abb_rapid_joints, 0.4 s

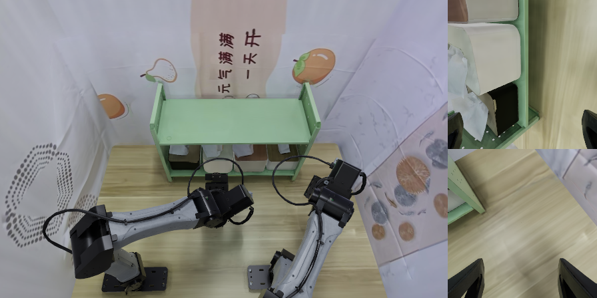R joints -34 51 58 -59 0 0, 199 -362 232, 50 -34 -79, -55 -83 1, 63. L joints -66 87 65 -44 -43 33, 239 -31 177, 74 1 -67, -67 0 -74, 97. Camera -135 -37 951, 57 -2 -82, -2 -100 1
T_ROB_R: MoveAbsJ [-33.5,51.2,57.5,-58.8,0.1,-0.2], vmax, fine, tool0;
T_ROB_R: g_MoveTo 63.2;
T_ROB_L: MoveAbsJ [-66.3,87.1,64.9,-44.3,-43.0,33.1], vmax, fine, tool0;
T_ROB_L: g_MoveTo 96.9;

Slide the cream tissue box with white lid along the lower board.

Stop;
